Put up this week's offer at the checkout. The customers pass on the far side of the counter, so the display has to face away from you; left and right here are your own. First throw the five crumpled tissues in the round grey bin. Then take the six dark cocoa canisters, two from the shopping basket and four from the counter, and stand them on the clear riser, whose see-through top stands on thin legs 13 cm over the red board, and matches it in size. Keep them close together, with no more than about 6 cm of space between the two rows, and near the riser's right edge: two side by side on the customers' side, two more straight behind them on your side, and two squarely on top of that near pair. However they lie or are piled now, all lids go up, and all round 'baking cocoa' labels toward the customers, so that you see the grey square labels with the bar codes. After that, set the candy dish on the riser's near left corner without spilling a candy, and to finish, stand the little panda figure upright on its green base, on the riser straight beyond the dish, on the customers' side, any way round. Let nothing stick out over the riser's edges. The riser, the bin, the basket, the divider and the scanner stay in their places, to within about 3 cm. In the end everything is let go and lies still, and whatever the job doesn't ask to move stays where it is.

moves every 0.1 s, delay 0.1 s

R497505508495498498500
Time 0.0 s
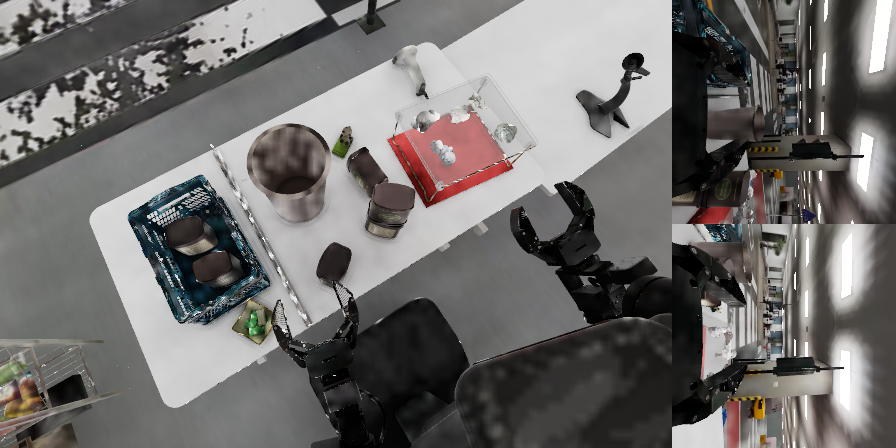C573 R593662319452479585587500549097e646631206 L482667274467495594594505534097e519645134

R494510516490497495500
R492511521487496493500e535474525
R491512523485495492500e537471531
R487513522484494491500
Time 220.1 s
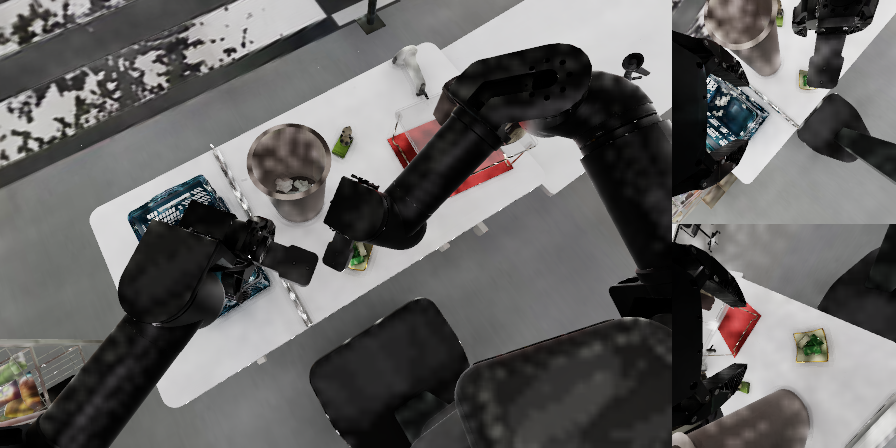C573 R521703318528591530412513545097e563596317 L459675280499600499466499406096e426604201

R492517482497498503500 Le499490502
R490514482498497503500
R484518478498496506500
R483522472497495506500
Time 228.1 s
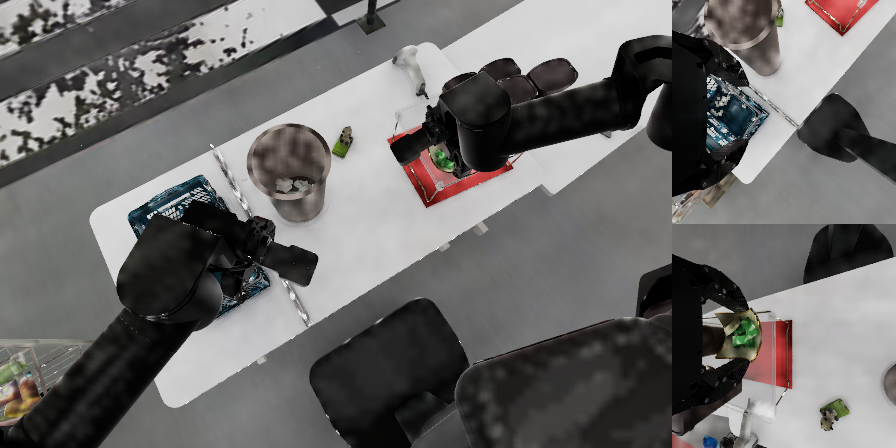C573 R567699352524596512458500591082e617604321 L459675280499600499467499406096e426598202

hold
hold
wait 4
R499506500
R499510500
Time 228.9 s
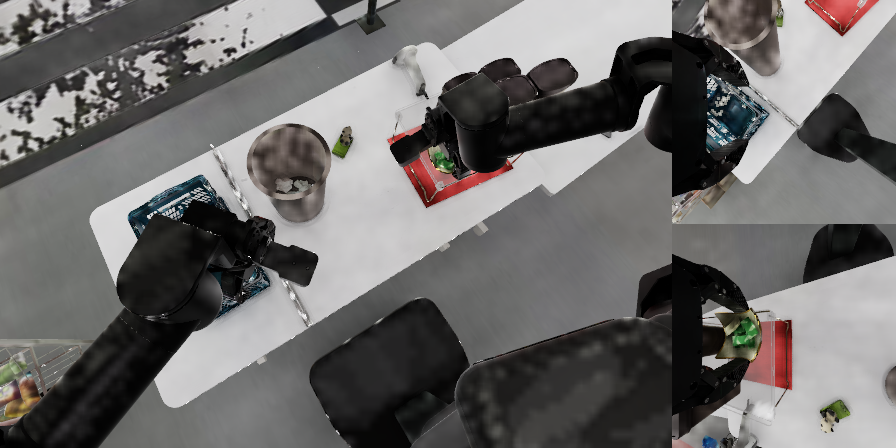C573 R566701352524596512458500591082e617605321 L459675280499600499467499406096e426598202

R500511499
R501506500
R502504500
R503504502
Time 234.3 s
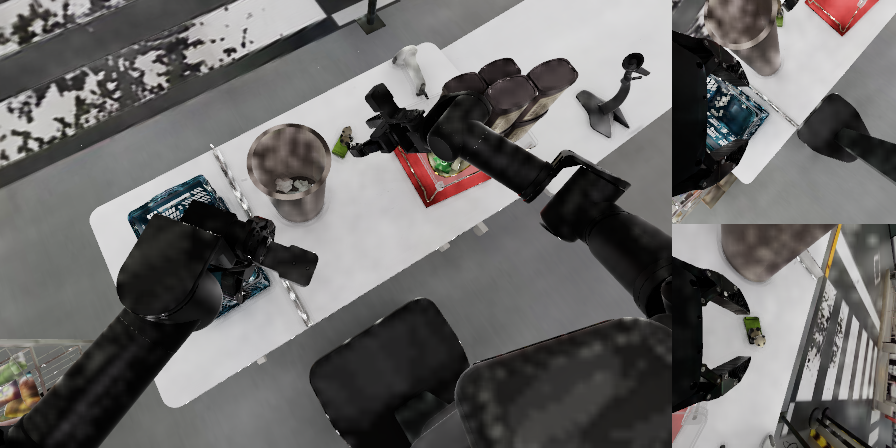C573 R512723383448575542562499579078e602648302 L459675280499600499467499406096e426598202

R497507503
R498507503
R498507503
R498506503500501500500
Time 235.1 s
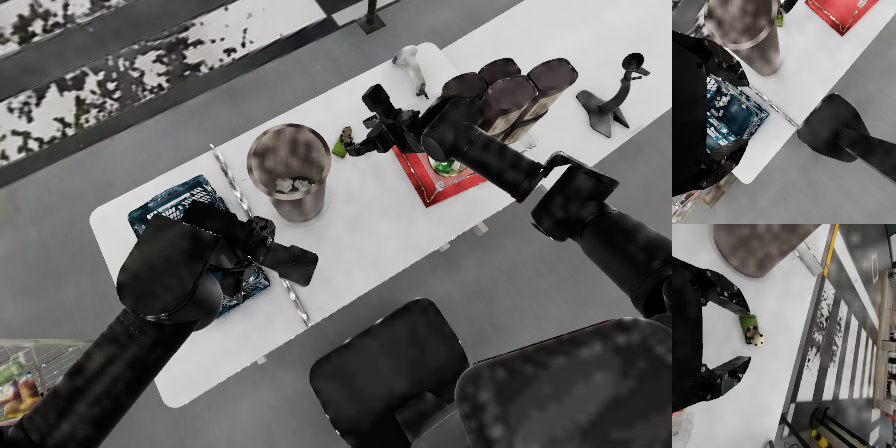C573 R510726385448574542563500578078e596648302 L459675280499600499467499406096e426598202

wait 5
R495507504500499500500
R490514508500498500500
R487519509
R487520511499499500500
R489518509
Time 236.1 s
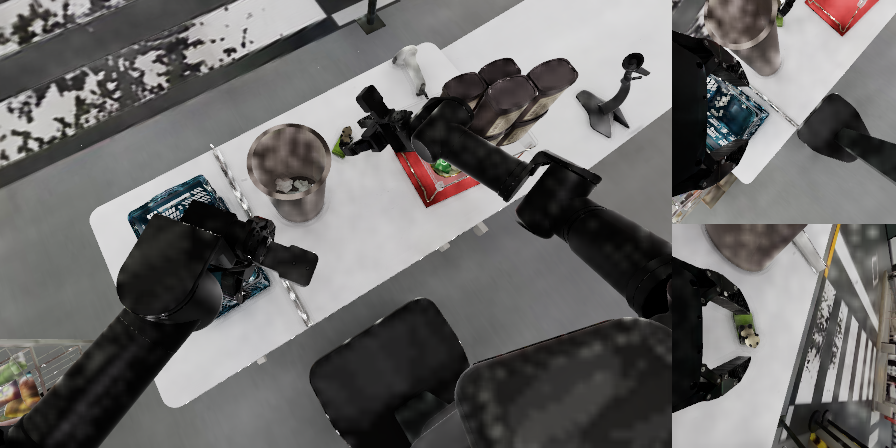C573 R506731388447574541561500579078e589646303 L459675280499600499467499406096e426598202

R493516508
R496511505
R498507503
R500504502500500500460
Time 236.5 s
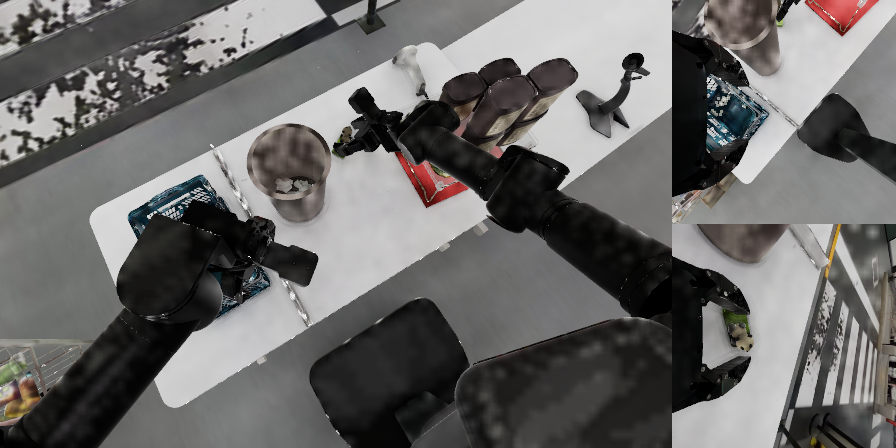C573 R502737391446574541561500579078e574641304 L459675280499600499467499406096e426598202

R500502500500500500460
R502501500500500499460
R500500500500500500460
R500500500500500500460
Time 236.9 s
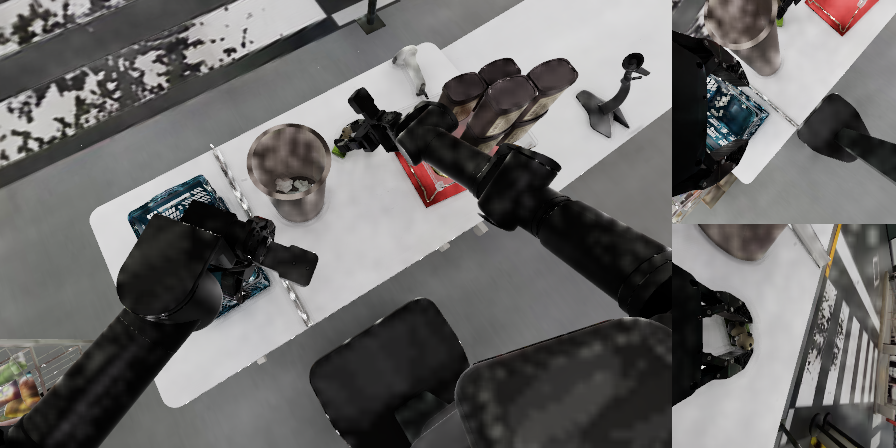C573 R502737392447574541561500579047e571639304 L459675280499600499467499406096e426598202

R501501499500500500460
R499500499500500500460
R500498499e507502501
R501496499e513504502
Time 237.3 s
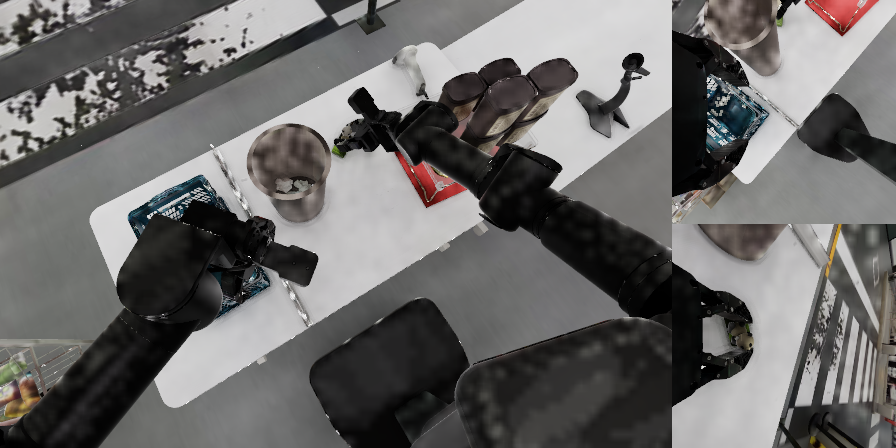C573 R502737392447574541562501579047e573640305 L459675280499600499467499406096e426598202

R501490500
R500485498
R498481499
R498481499
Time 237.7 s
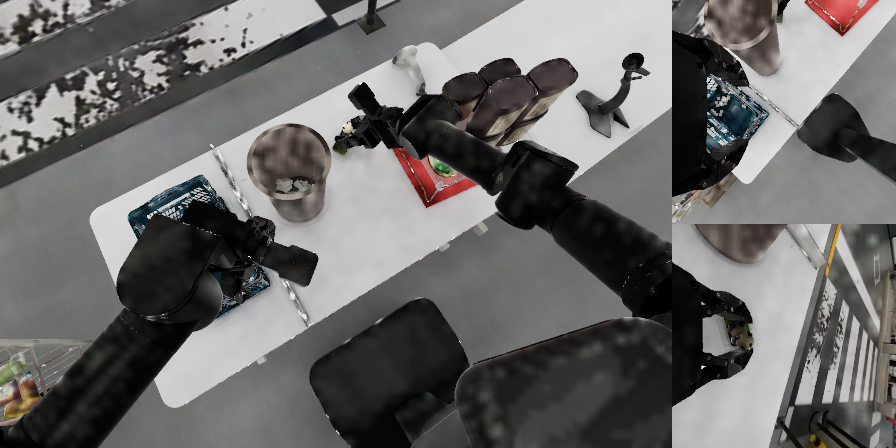C573 R503731392447574541561499579047e580642306 L459675280499600499467499406096e426598202

R498489499
R499497499
R500501498
R500501498
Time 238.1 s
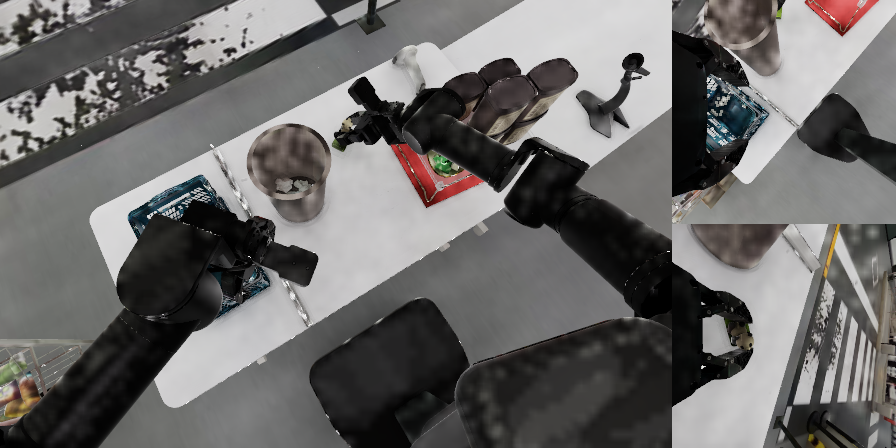C573 R502728392447574541561500579047e584642306 L459675280499600499467499406096e426598202

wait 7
R499498499502494497490
R497495499504489494490
R495491500506486493490
R494490500506484492490
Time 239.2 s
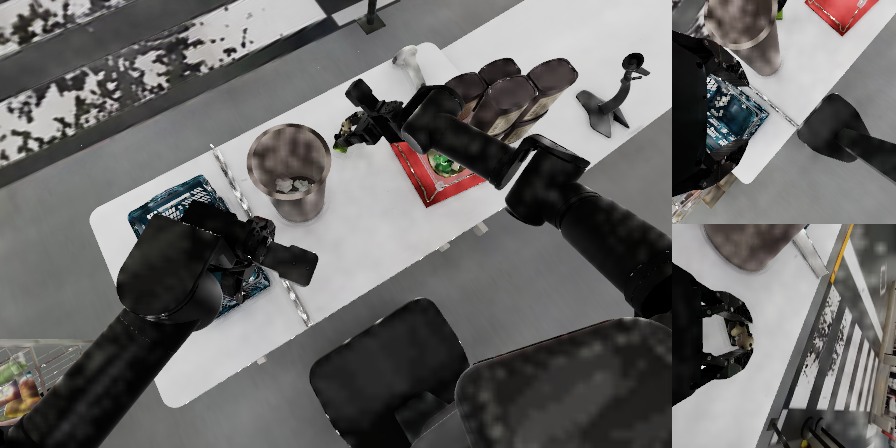C573 R502727391447576537550493586047e583640308 L459675280499600499467499406096e426598202

R495491500506483491490
R495491500507483492490
R497492500507484492490
R497492500507484491490
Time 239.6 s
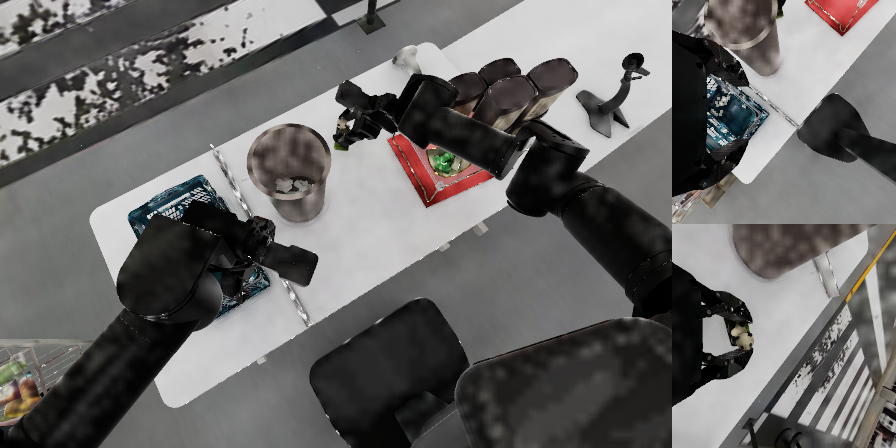C573 R500725390447579532529482594047e582637310 L459675280499600499467499406096e426598202

R494490499507483492490
R496491499507483492490
R499492500507484492490
R499491501507484492490
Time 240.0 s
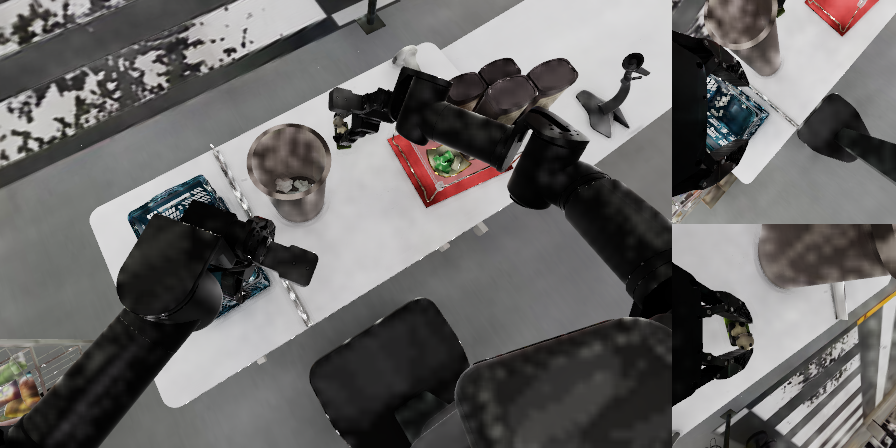C573 R498722388450583526500470595047e581633312 L459675280499600499467499406096e426598202

R499491500507483493490
R500491499508483493490
R502492500508484492490
R500491498507483493490
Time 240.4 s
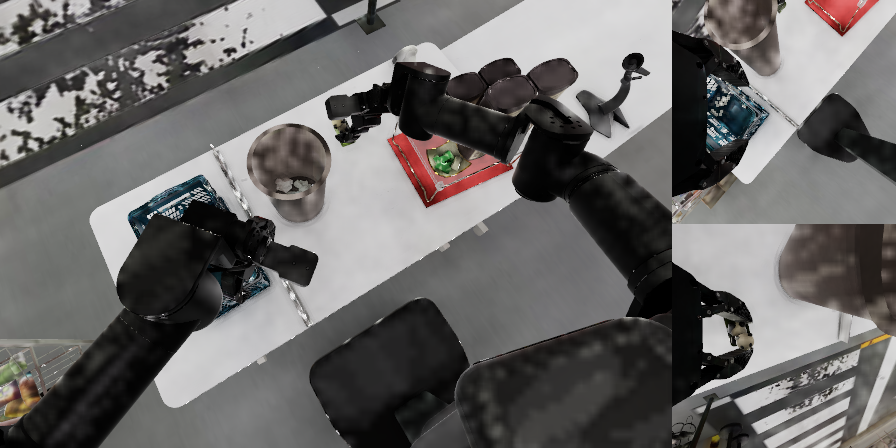C573 R498719388453585524477462590047e582631314 L459675280499600499467499406096e426598202

R499490498507483494490
R503491499507483493490
R503491497507483494490e504486508
R503490498508483495490e505486508
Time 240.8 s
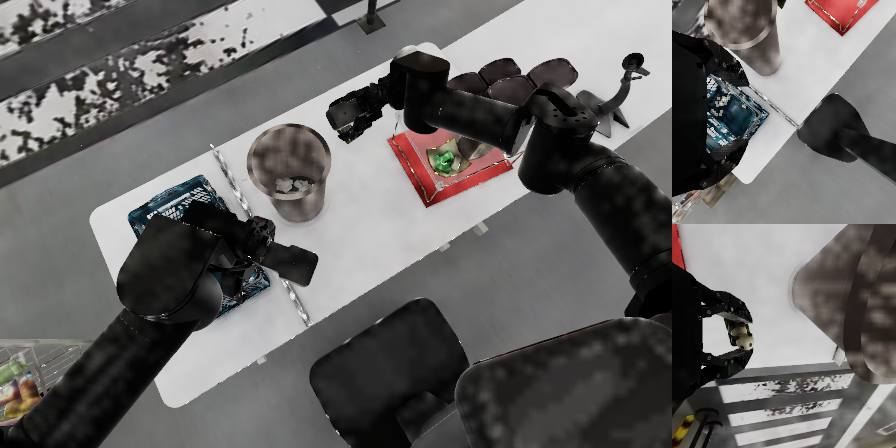C573 R498715385455587520450457575047e583627316 L459675280499600499467499406096e426598202

R506491499508482494490
R504491497507482494490
R506490498507483494490
R508490500508483495490
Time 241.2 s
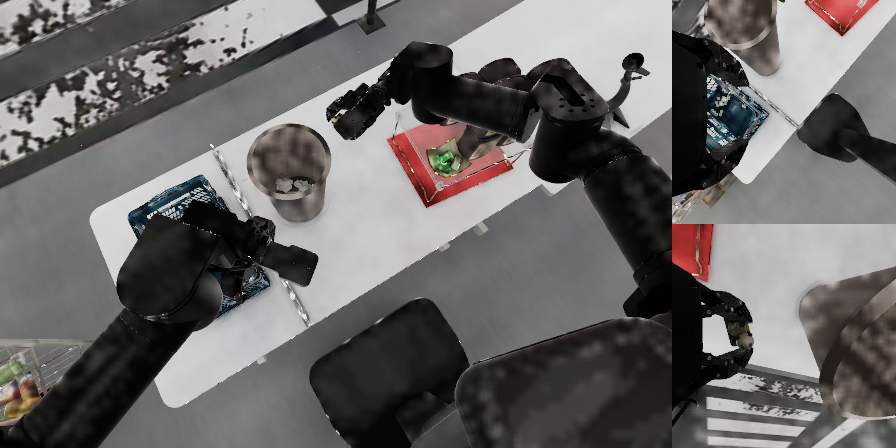C573 R500712384457589517429455554047e585622318 L459675280499600499467499406096e426598202

R507491499507483495490
R506491497507483495490
R508490498507483495490
R509490498507482495490
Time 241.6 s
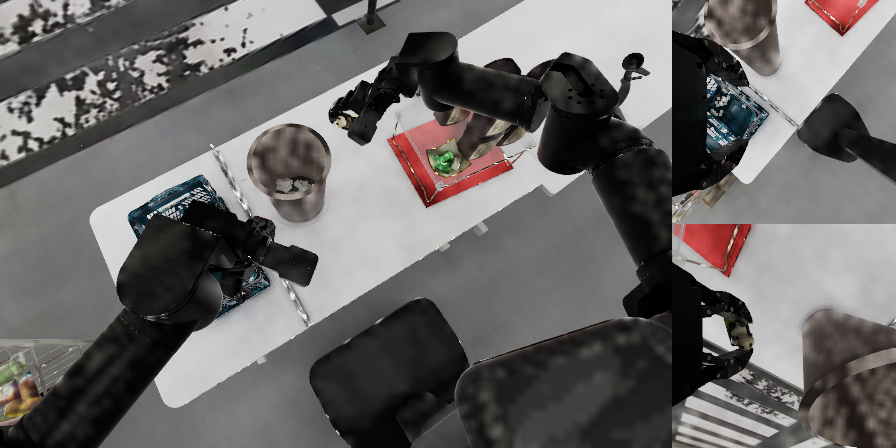C573 R502709382459590515415456529047e586618320 L459675280499600499467499406096e426598202

R509490499507483495490
R510490500506483495490
R511491499506483495490
R510491500506483495490
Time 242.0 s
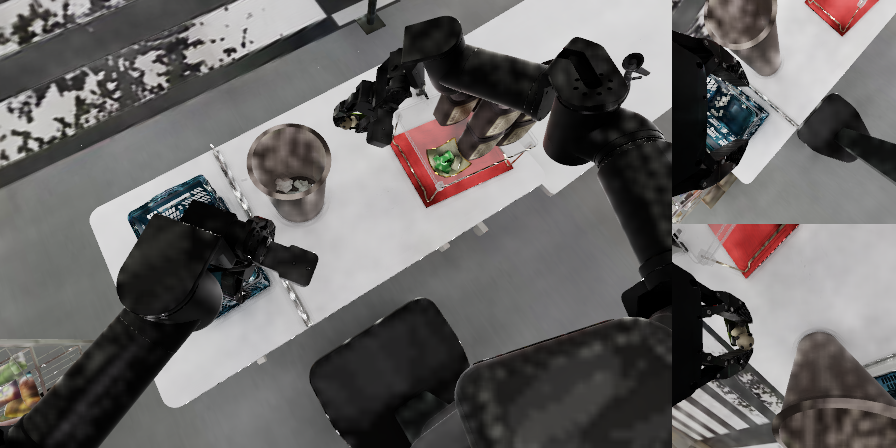C573 R506706380461591513408461502047e585614321 L459675280499600499467499406096e426598202

R511491498506482495490
R511490499506483495490
R512490499505483495490
R513491499505483494490
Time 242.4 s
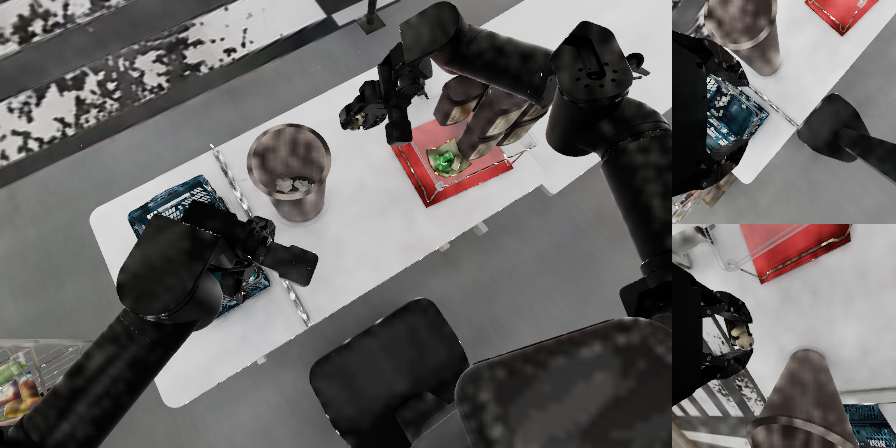C573 R511703378465593509409468475047e583609322 L459675280499600499467499406096e426598202

R513491499505483493490
R513491498505482493490
R514491499505483493490
R515491499504483493490
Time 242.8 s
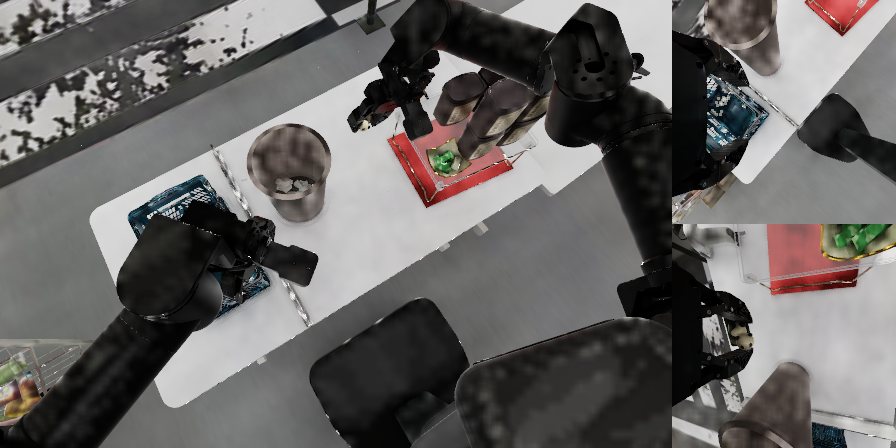C573 R516700377471595507415477453047e580604322 L459675280499600499467499406096e426598202

R515492498503482493490
R515492499504483492490
R516492499504483491490
R515492498502483491490
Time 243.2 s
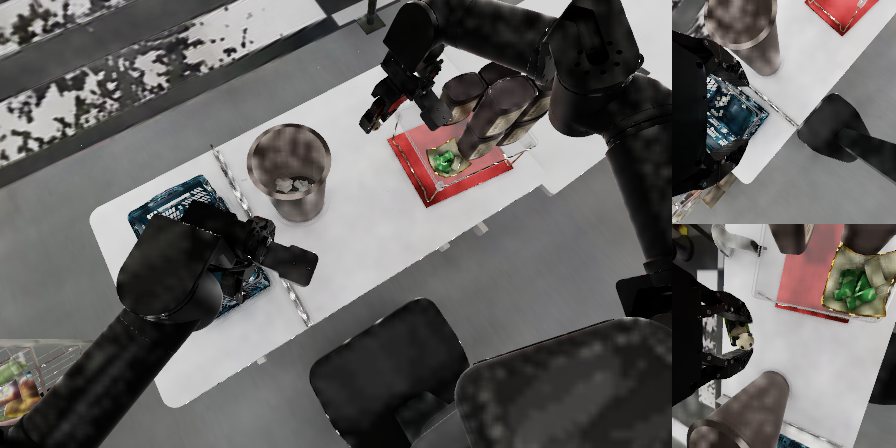C573 R522698376479598505427488432047e578599322 L459675280499600499467499406096e426598202

R516493499502483490490
R517493500502483489490
R518493500502484489490
R517493502502484489490
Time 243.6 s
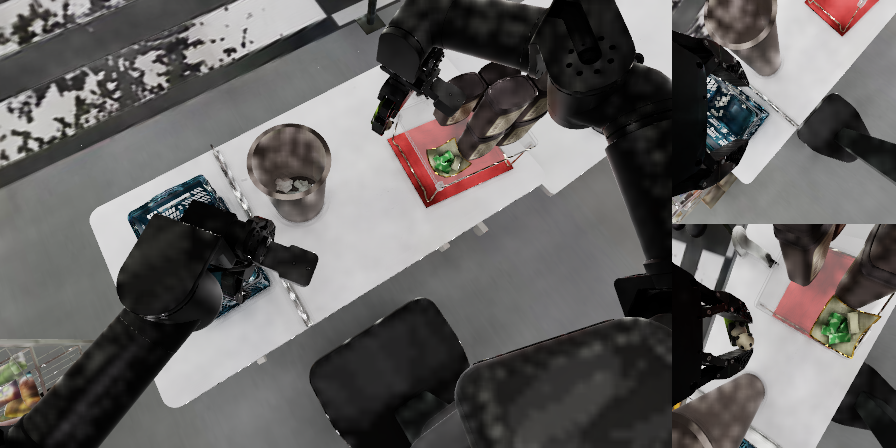C573 R530695374494600504448500415047e574593321 L459675280499600499467499406096e426598202

R518494502501484489490
R517494502501484488490
R517493504502484488490
R516493504502484488490
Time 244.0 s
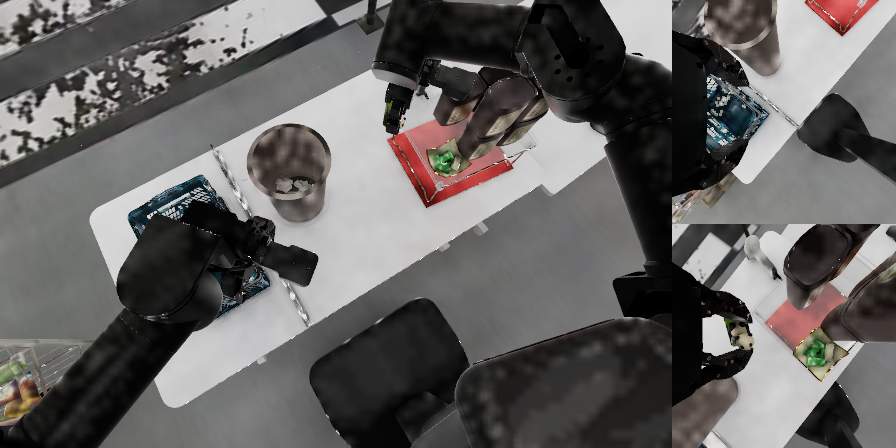C573 R536694374507600504467506406047e571590320 L459675280499600499467499406096e426598202

R517493504501485487490
R516494504500485487490
R516494505500485487490
R517494506501485487490
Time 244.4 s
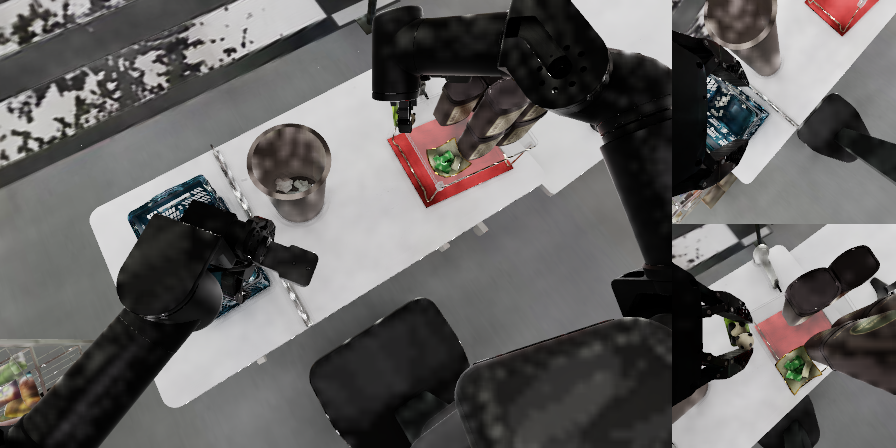C573 R543692375523597507490510401047e567588318 L459675280499600499467499406096e426598202

R516494506501485487490
R516494505500485487490
R517495505500485487490
R517495506501486487490e499500499
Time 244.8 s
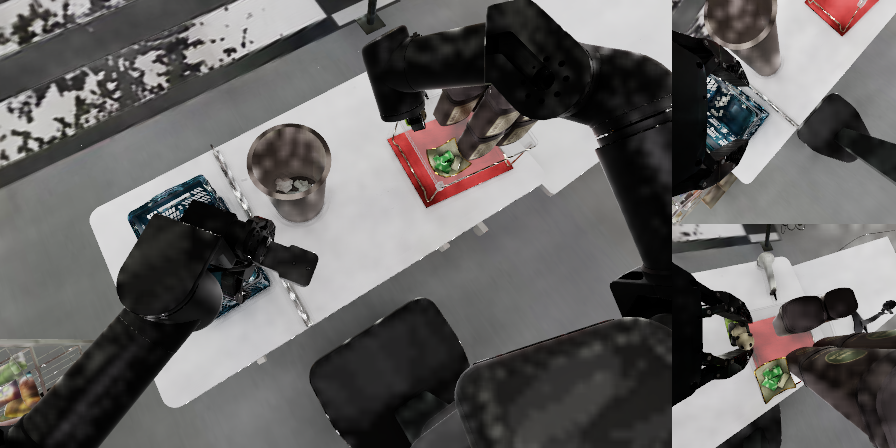C573 R550690377540590515516508402047e563586317 L459675280499600499467499406096e426598202

R516496506501486486490e500503500
R515501503499486487490
R516507503499486487490
R516507505500488487490
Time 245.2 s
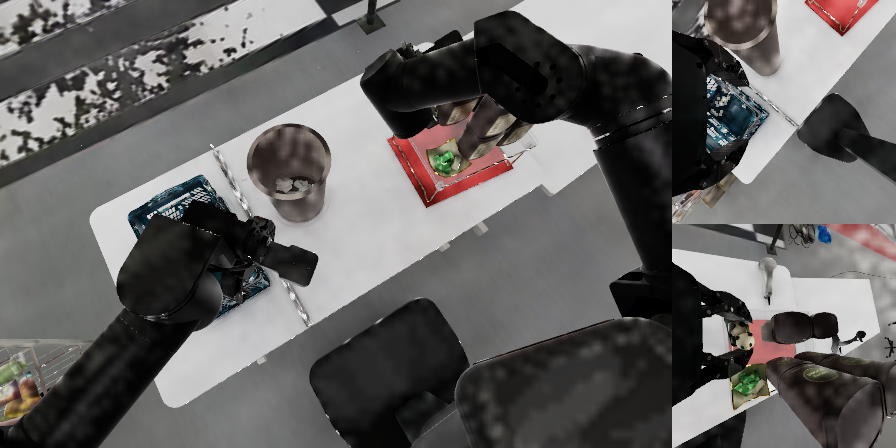C573 R557690379553581524538504407047e563587316 L459675280499600499467499406096e426598202

R510506503500492491490
R505507502500496496490e505511504
R502508502e508512505
R501511498
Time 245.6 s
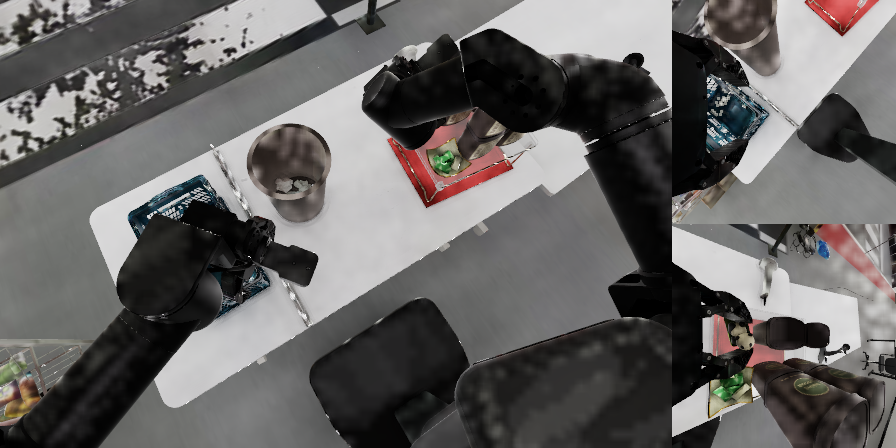C573 R560693380557577528544500410047e562590316 L459675280499600499467499406096e426598202

R499508500500499499490
R500505503
R500506502e505510503
R501506503501499499490e507511504
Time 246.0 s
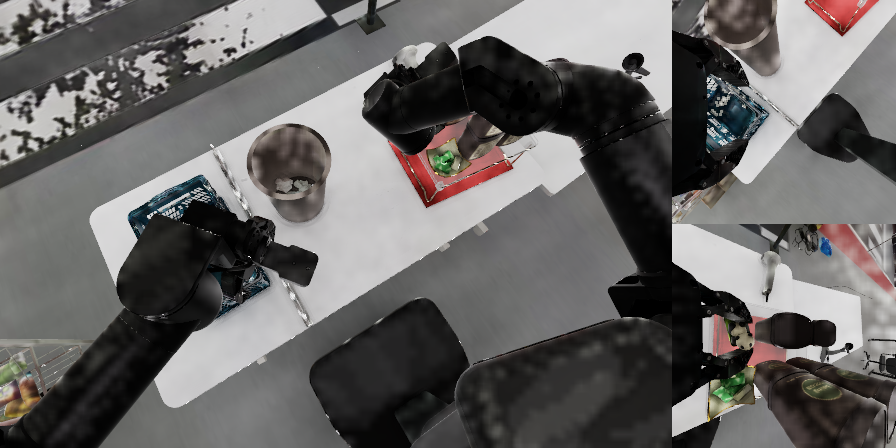C573 R560696380558576529546499411047e563593317 L459675280499600499467499406096e426598202

R501505500
hold
R500498503
R500498503
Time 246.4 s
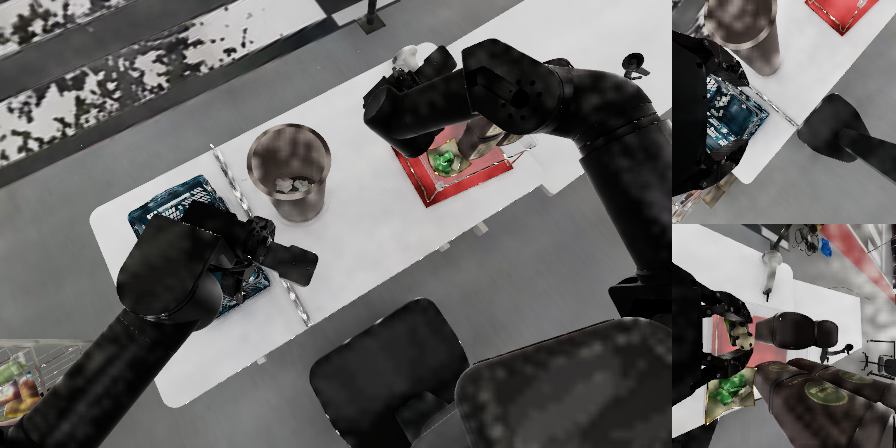C573 R560698379558576528546498411047e564595317 L459675280499600499467499406096e426598202

R500498503
R500498503
R500498503
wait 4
R500505500
R500509500
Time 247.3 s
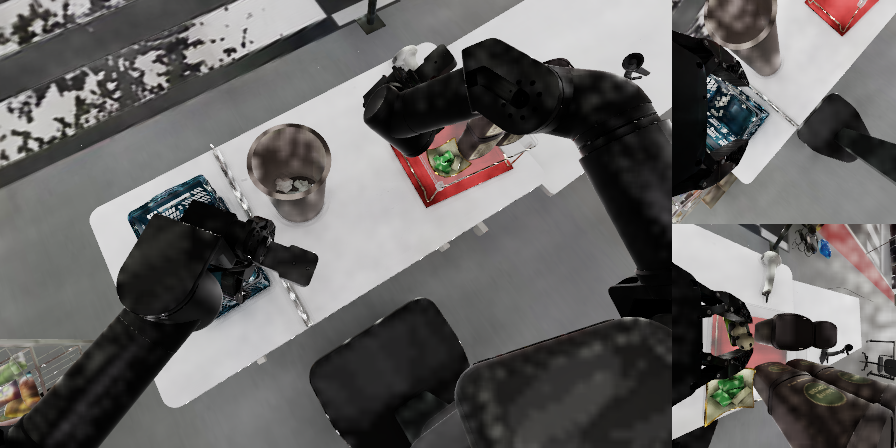C573 R560697380558576529546499411047e564596317 L459675280499600499467499406096e426598202

R500510499
R498509500
R498508500e503512501
R498509499e504513501
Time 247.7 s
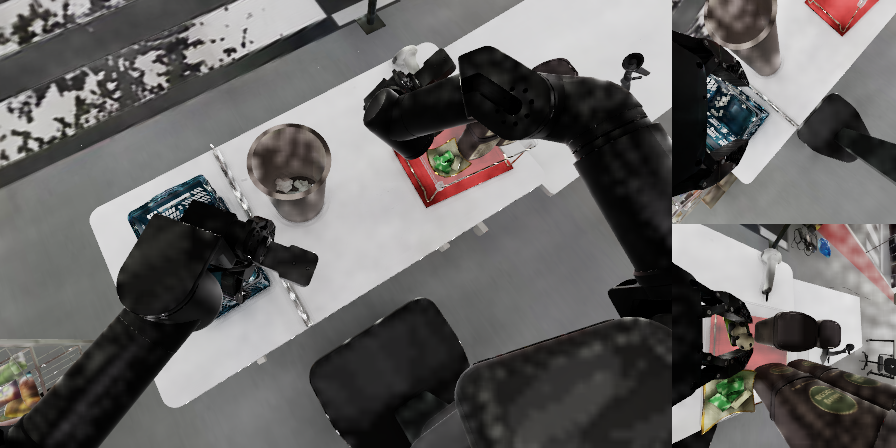C573 R560701381558576530546499411047e564599317 L459675280499600499467499406096e426598202

R500508497
R499506498
R499504500
R499504499500501500514
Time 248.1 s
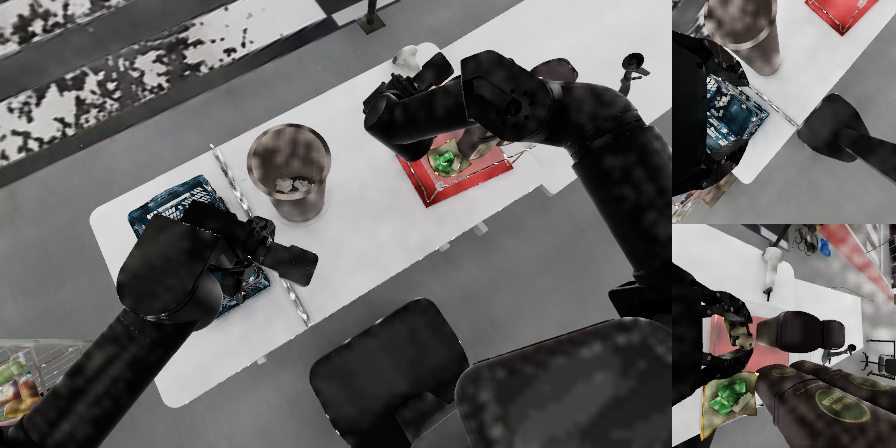C573 R560703381558576529545499411047e565602317 L459675280499600499467499406096e426598202

R498502499500500500514e502505500
R498501499500500500512e503503501
R500503497499500500506
R500502497
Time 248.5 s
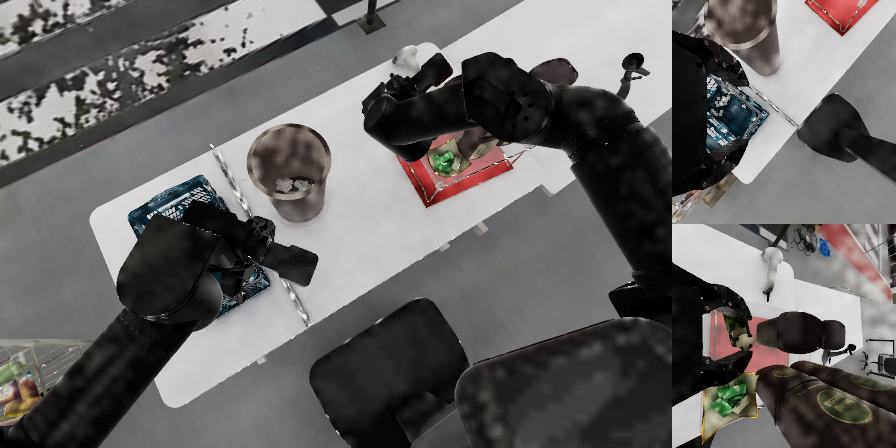C573 R560703381558576529545500411059e565603317 L459675280499600499467499406096e426598202

R500501498
hold
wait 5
R495494498
R490488496
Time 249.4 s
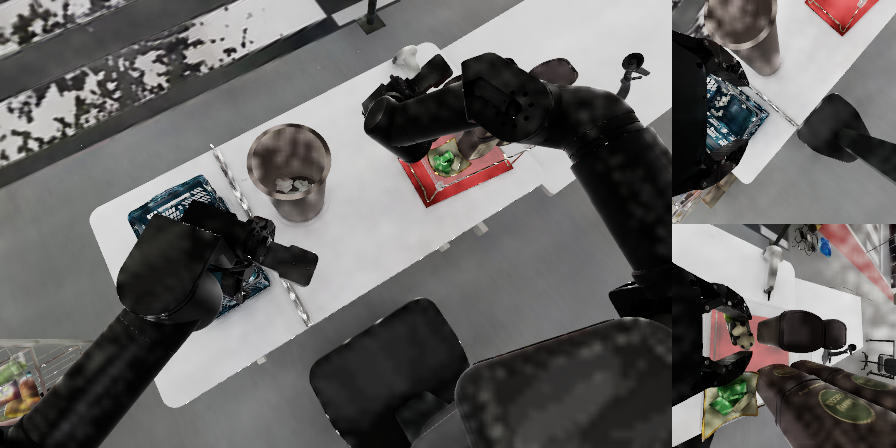C573 R560703380559576529545499411060e565602317 L459675280499600499467499406096e426598202

R481477491
R475468487
R477460483499499503500
R483457480498498505500e514459505
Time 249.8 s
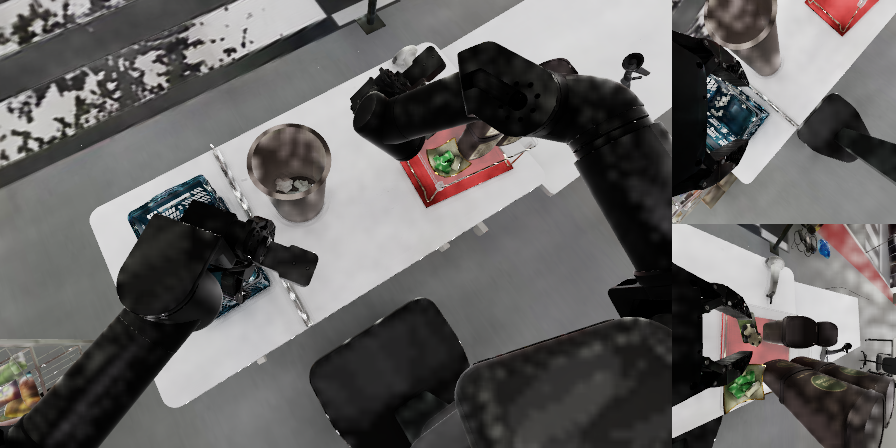C573 R552691375558577528545499411060e563593317 L459675280499600499467499406096e426598202

R491454476499499502500e513459502
R495456472499500499500
R497462473500500498537
R498468477502500498537
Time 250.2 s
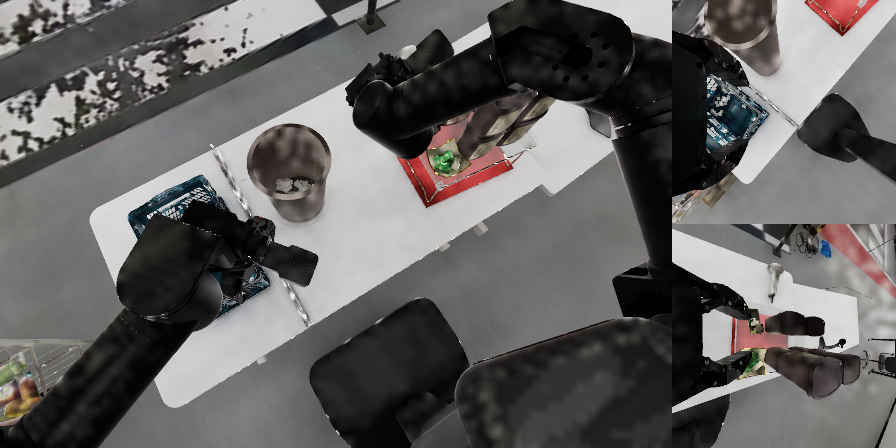C573 R550673365557577528545499411068e566579317 L459675280499600499467499406096e426598202

R499483486501500499528
R498495495500500499512
hold
hold
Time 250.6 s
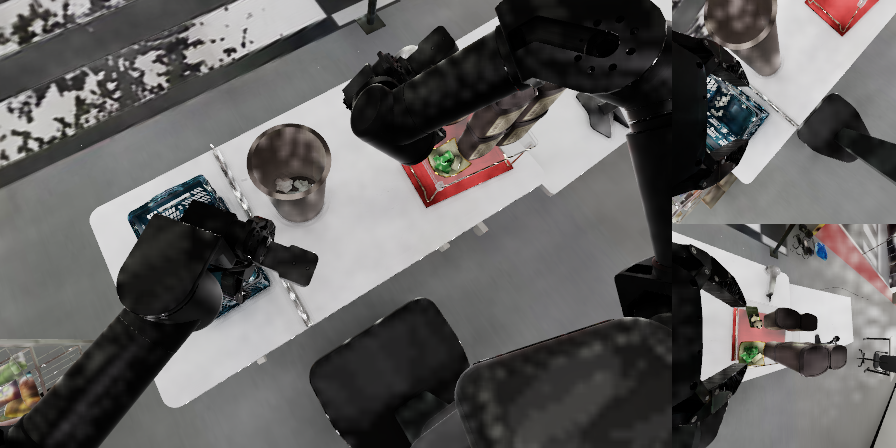C573 R550669361558576529545499411097e566574315 L459675280499600499467499406096e426598202

hold
hold
hold
hold
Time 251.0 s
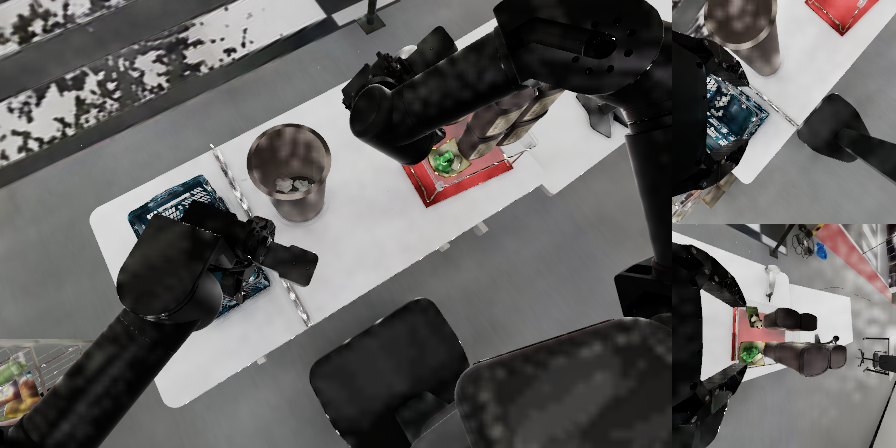C573 R550669361559576528545499411097e566574315 L459675280499600499467499406096e426598202

hold
hold
hold
hold
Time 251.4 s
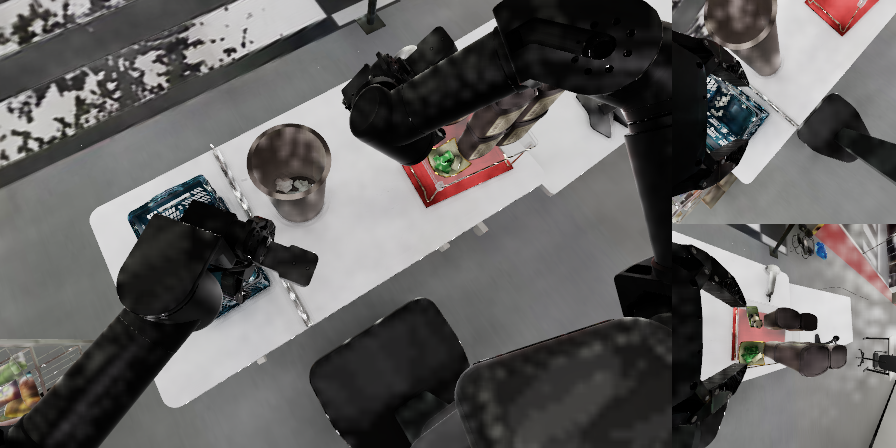C573 R550669361559576528545499411097e565574315 L459675280499600499467499406096e426598202

hold
hold
hold
hold
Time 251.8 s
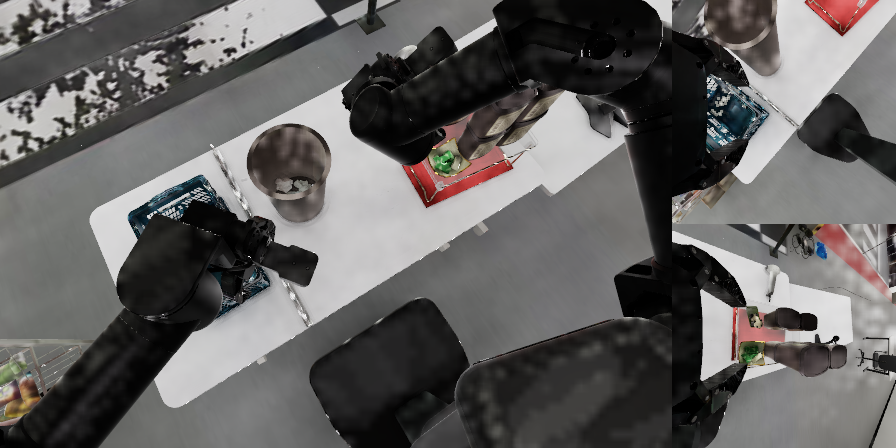C573 R550669361559576528545499411097e565574315 L459675280499600499467499406096e426598202

done
